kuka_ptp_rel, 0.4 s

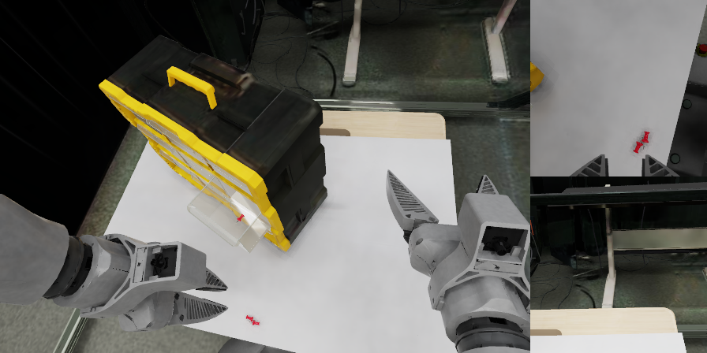R joints -69 1 1 -102 -1 -53 1, 514 -226 192, 90 1 -43, 0 -100 -2, 119. L joints -21 37 120 -90 -65 44 -37, 304 91 151, 7 -28 -96, -97 -25 0, 22. Base. Camera 258 -96 640, 47 26 -85, 17 -96 -20

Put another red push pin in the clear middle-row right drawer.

L: PTP_REL {A1 5.15, A2 -3.77, A3 0.33, A4 4.12, A5 9.96, A6 -7.72, A7 -5.60}
L: GRIP(23.4)
